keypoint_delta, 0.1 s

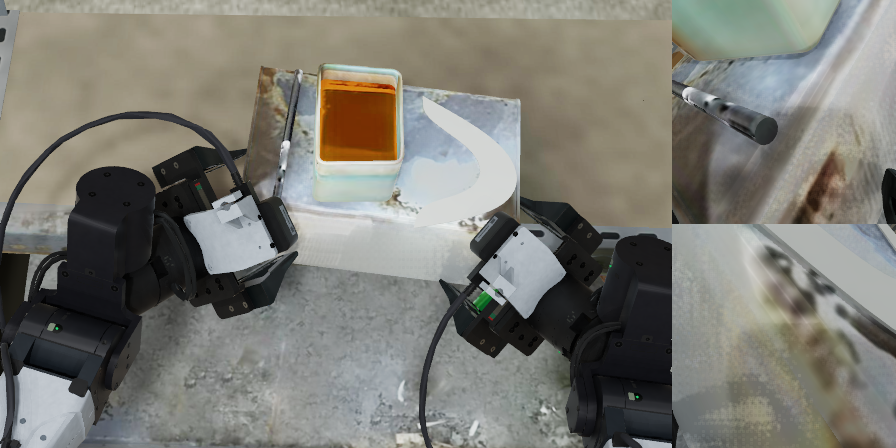R 189 825 452, -51 37 77, 61 -48 63, 98. L -20 797 470, 66 35 67, 46 52 -72, 98. Camera 1119, 5 87 50, 100 -6 0

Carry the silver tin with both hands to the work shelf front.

R487477466483485484462472492 L508482457513487488526479489
